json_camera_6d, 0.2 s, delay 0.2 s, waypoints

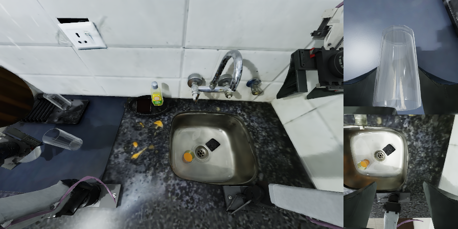R 361 -60 323, 1 9 100, 100 1 -1, 87. L -598 153 471, -57 9 82, 49 -76 43, 66. Camera 543, 0 -51 -86
{"right": {"position": [0.361, -0.060, 0.323], "rotation": [0.013, -0.996, 0.088, 1.000, 0.013, -0.011], "gripper": 0.087}, "left": {"position": [-0.598, 0.153, 0.471], "rotation": [-0.661, -0.644, -0.386, 0.491, -0.759, 0.427], "gripper": 0.066}}

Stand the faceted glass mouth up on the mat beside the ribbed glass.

{"right": {"position": [0.360, -0.061, 0.322], "rotation": [0.014, -0.996, 0.086, 1.000, 0.013, -0.011], "gripper": 0.087}, "left": {"position": [-0.610, 0.136, 0.460], "rotation": [-0.907, -0.302, -0.294, 0.121, -0.855, 0.504], "gripper": 0.026}}
